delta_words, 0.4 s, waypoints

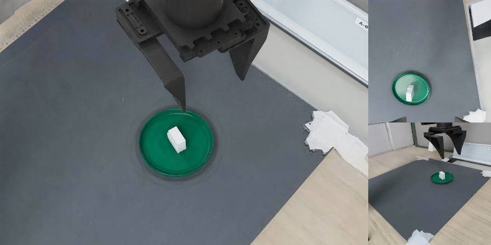R 30 572 338, -2 100 -2, 85 3 53, 74. Camera 661, 0 89 46, 100 0 0

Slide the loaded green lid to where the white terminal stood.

R left 3 up 11 near 3 tipaway 0
